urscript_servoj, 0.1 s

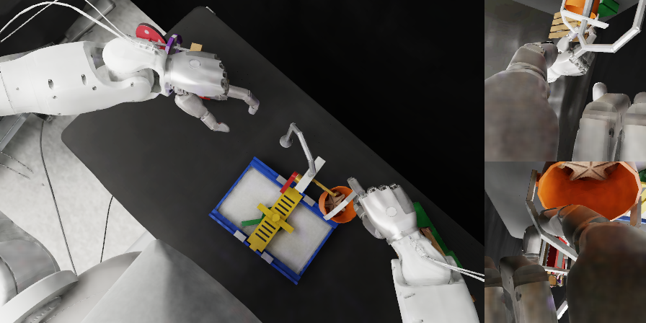R joints 108 -33 -53 75 -92 -44 21, 513 -88 176, 21 41 -89, -54 -70 -46, 5, tips -36 -93 189, -36 -106 191, -19 -80 96, 0 -82 92, 20 -87 81. L joints 113 -80 -32 106 -82 -8 25, 427 197 312, 6 -67 -74, 92 -26 31, 51, tips -48 71 199, -46 131 200, -17 78 100, 1 80 93, 21 83 84. Camera 261 25 998, 15 14 -98, 68 -73 0
servoj([1.8892, -0.5779, -0.9335, 1.3174, -1.6084, -0.7637, 0.3688]) # right
rq_move(240) # right
set_thumb([-0.036, -0.093, 0.189]) # right
set_index([-0.036, -0.106, 0.191]) # right
set_middle([-0.019, -0.080, 0.096]) # right
set_ring([0.000, -0.082, 0.092]) # right
set_little([0.020, -0.087, 0.081]) # right
servoj([1.9721, -1.4008, -0.5518, 1.8456, -1.4398, -0.1326, 0.4435]) # left
rq_move(120) # left
set_thumb([-0.048, 0.071, 0.199]) # left
set_index([-0.046, 0.131, 0.200]) # left
set_middle([-0.017, 0.078, 0.100]) # left
set_ring([0.001, 0.080, 0.093]) # left
set_little([0.021, 0.083, 0.084]) # left

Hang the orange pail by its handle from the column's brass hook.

servoj([1.8749, -0.5778, -0.9017, 1.3282, -1.6290, -0.7457, 0.3402]) # right
rq_move(255) # right
set_thumb([-0.033, -0.099, 0.184]) # right
set_index([-0.035, -0.106, 0.191]) # right
rq_move(116) # left
set_thumb([-0.048, 0.072, 0.199]) # left
set_index([-0.046, 0.130, 0.199]) # left
